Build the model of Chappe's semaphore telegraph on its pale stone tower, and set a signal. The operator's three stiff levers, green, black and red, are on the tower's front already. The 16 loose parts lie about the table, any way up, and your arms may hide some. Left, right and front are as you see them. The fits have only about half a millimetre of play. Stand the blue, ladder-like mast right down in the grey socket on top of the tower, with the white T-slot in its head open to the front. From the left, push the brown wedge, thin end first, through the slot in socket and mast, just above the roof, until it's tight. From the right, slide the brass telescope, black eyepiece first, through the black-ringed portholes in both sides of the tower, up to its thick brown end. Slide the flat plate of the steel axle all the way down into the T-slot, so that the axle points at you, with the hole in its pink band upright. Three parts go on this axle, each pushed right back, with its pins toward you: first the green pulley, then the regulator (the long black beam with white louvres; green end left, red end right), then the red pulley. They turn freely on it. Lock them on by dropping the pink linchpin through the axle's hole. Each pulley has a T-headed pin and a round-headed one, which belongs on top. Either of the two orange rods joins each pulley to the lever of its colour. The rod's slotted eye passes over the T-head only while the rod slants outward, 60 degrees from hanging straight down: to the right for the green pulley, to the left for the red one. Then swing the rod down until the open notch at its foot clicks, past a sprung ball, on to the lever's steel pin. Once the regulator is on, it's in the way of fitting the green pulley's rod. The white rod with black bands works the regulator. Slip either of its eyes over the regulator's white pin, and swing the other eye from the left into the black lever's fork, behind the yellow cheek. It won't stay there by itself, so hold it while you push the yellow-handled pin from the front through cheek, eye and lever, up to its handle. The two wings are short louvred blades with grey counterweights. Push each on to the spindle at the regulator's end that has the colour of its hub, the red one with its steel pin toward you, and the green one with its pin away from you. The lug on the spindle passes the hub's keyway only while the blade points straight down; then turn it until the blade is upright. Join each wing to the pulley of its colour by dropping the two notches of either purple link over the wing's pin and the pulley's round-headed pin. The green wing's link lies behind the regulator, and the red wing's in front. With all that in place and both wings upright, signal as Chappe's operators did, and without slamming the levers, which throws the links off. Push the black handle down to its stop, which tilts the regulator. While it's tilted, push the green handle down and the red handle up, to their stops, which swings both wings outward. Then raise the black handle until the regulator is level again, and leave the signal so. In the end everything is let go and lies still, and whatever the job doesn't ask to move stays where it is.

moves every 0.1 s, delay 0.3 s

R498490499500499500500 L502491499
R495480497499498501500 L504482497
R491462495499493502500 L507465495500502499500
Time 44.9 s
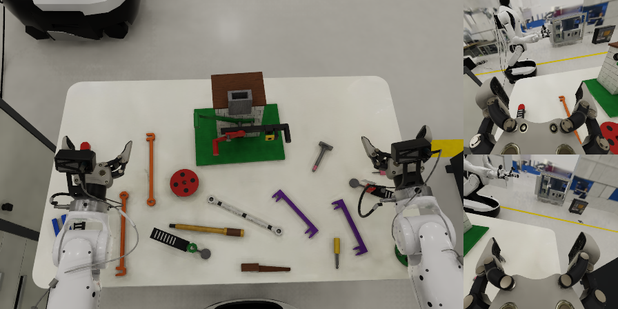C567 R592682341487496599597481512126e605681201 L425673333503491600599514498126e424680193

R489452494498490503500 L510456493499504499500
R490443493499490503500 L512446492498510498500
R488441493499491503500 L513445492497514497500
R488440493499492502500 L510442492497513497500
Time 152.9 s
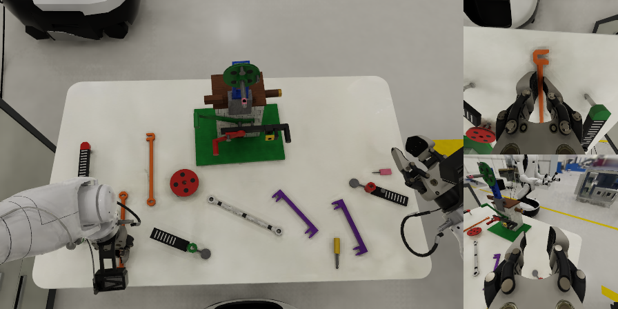C567 R586662321446502584584498554039e648615210 L430723274501596472401498489009e407599252

L501486500
L500478501
L499475500
L499479501
L499484500
L499492499
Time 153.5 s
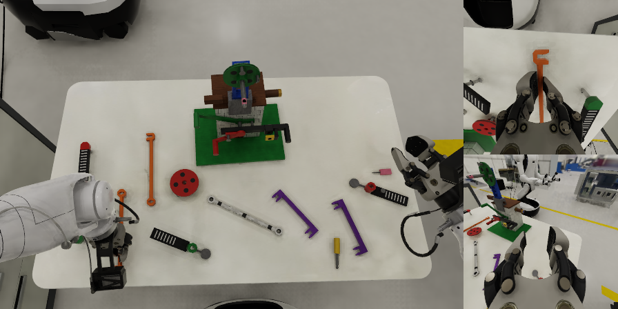C567 R586662321446502584584498554039e648615210 L431717275501596472401498489009e407596250

L499497499
hold
hold
hold
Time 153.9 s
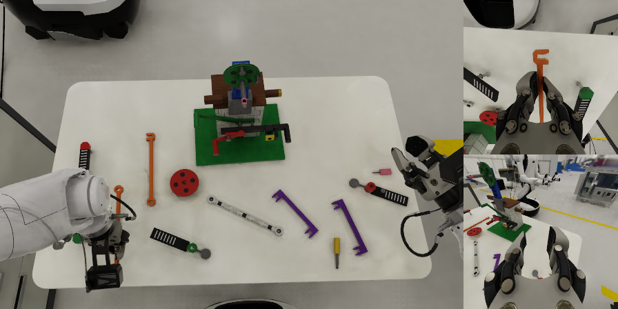C567 R586662321446502584584498554039e648615210 L431712275501596472401498489009e406592247

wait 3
L500497500504499499492
L501495501507498499492
L507491502512497498492
L512487504516496497492
L521484505518496496492
L527482507519496496492
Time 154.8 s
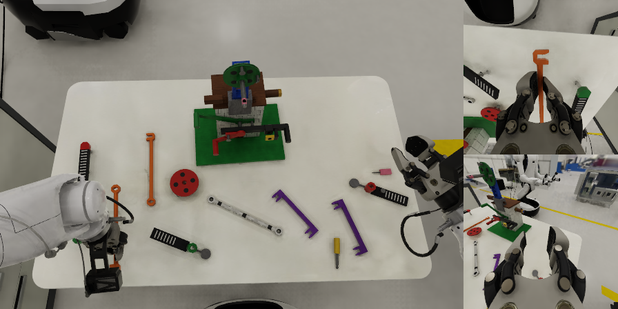C567 R586662321446502584584498554039e648615210 L431711275502598480401500487009e403591243

L532482508517496496492
L534483508515496496492
L527487508512497497492
L528489507510497498492
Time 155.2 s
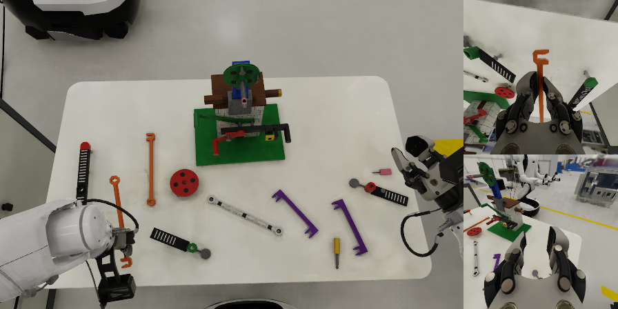C567 R586662321446502584584498554039e648615210 L438705278506600506402507481009e395590232

L531489510511496498492
L534488509511497497492
L533488509511497497492
L534489510511497498492e514500523
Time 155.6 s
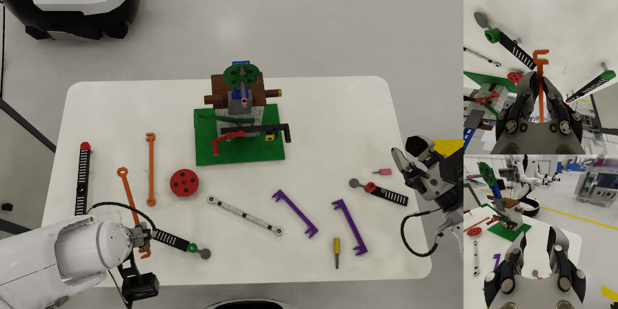C567 R586662321446502584584498554039e648615210 L449700282507597524404513477009e393592230

L536489511510497498492e520497528
L524493507506499499492
L524493508506498498492
L528491512508496498492
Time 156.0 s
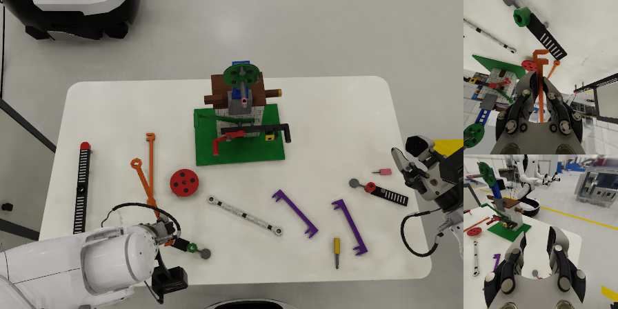C567 R586662321446502584584498554039e648615210 L462695287507591541405519474009e396595237

L535490513510497498492e529498530
L524494508506498498492e525492522
L521494510506498499492
L526490516509496499492
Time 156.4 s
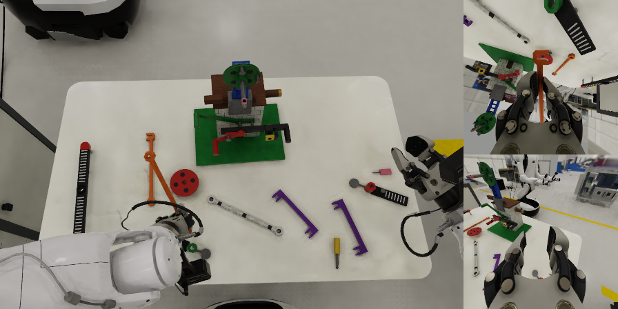C567 R586662321446502584584498554039e648615210 L472691292507586551407524472009e403596246

L533489516509496498492
L523494510506498498492
L523494512506498498492
L527492515508496498492
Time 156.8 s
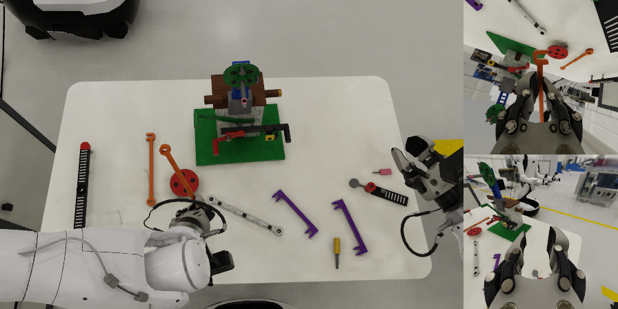C567 R586662321446502584584498554039e648615210 L482688297505579561409528471009e413595255

L533489518509496497492
L522494511505497498492
L521494513506496498492
L526492517508495498492
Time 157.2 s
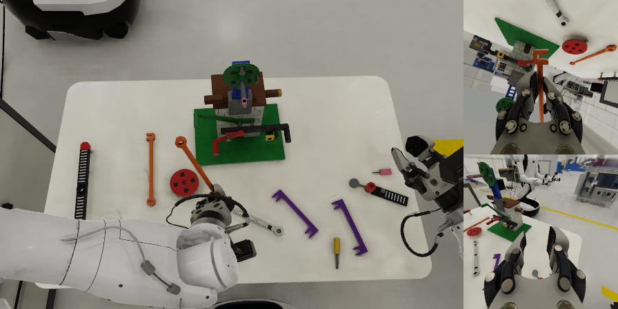C567 R586662321446502584584498554039e648615210 L493684303504572569410533470009e423597262

L532491518508496497492
L522494512505497498492
L521494513506496497492e528499505
L526493518508495496492e535499505
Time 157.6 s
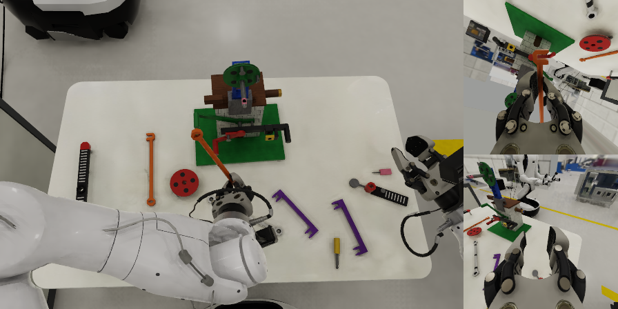C567 R586662321446502584584498554039e648615210 L502681309502565576413538469009e434600267

L529490522509495497492
L518493515506496498492
L520494513506496497492
L525493518508495496492e534499499
